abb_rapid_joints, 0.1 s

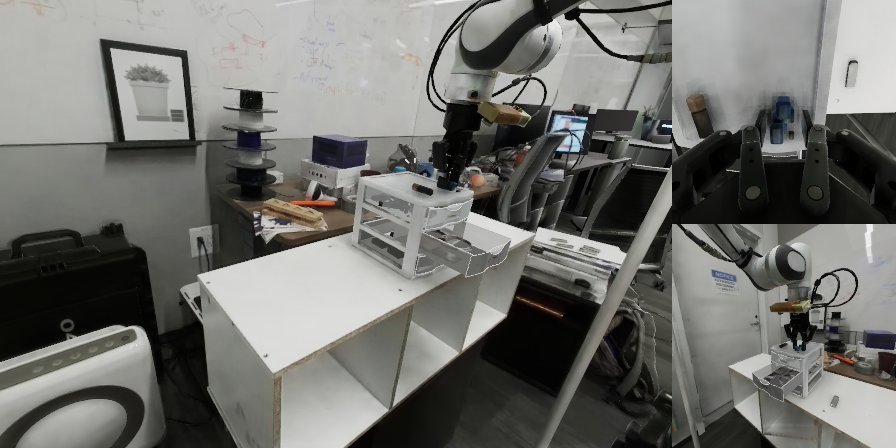R joints -18 25 9 -94 -5 119 -7, 662 -114 189, 0 1 -100, 0 -100 -1, 40. Camera 272 529 359, 71 -60 -38, -62 -78 8
MoveAbsJ [-17.5,24.9,9.1,-94.0,-4.9,119.0,-7.3], vmax, fine, tool0;
g_MoveTo 39.8;

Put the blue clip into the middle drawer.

MoveAbsJ [-17.3,25.1,8.9,-93.5,-5.1,118.8,-7.4], vmax, fine, tool0;
